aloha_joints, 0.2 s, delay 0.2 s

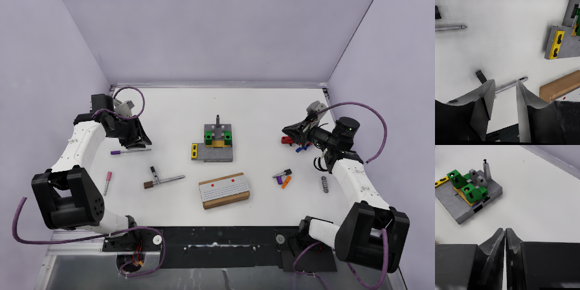R joints -14 70 41 9 -58 -18, 343 -246 203, 67 71 -20, 72 -69 -2, 0. L joints 8 88 69 -48 27 -8, 328 279 135, 41 -39 -83, 10 -88 46, 30. Camera -109 13 853, 51 -1 -86, -1 -100 1
[0.147, 1.542, 1.209, -0.833, 0.465, -0.140, 0.33, -0.250, 1.227, 0.712, 0.156, -1.020, -0.321, 0.00]

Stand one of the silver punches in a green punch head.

[0.068, 1.868, 1.516, -1.306, 0.156, -0.378, 0.33, -0.250, 1.213, 0.707, 0.187, -0.997, -0.302, 0.00]
